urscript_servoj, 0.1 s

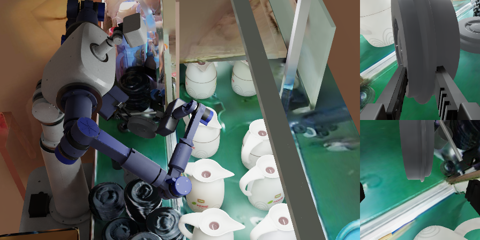R joints 10 75 28 -94 90 89 -89, 298 -27 193, -42 47 -78, 42 86 29, 82. L joints 54 60 3 -125 69 60 -58, 152 79 128, 72 -56 -41, -66 -73 -15, 20. Camera 271 -1568 1774, 5 70 -71, 100 -7 0
servoj([0.1720, 1.3074, 0.4876, -1.6423, 1.5720, 1.5525, -1.5596]) # right
rq_move(0) # right
servoj([0.9367, 1.0544, 0.0459, -2.1774, 1.1986, 1.0397, -1.0066]) # left
rq_move(193) # left

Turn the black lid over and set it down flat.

servoj([0.1906, 1.3559, 0.3850, -1.5861, 1.6341, 1.4853, -1.6015]) # right
rq_move(255) # left
